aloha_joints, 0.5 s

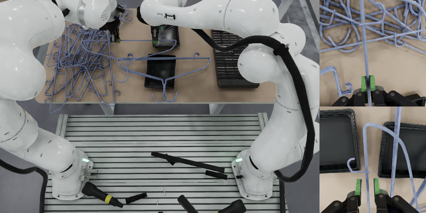R joints 23 30 21 -83 -11 111 136, 541 33 112, -1 0 -100, -100 -1 1, 19. L joints -22 3 1 -122 0 132 -111, 538 211 107, 11 -3 -99, 99 2 11, 4. Camera -192 7 945, 42 0 -91, 0 -100 0
[-0.389, 0.056, 0.026, -2.138, 0.002, 2.308, -1.943, 0.05, 0.405, 0.532, 0.368, -1.441, -0.184, 1.930, 2.368, 0.24]

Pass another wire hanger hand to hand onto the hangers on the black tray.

[-0.389, 0.056, 0.026, -2.138, 0.002, 2.308, -1.943, 0.00, 0.409, 0.536, 0.363, -1.450, -0.190, 1.944, 2.375, 0.22]
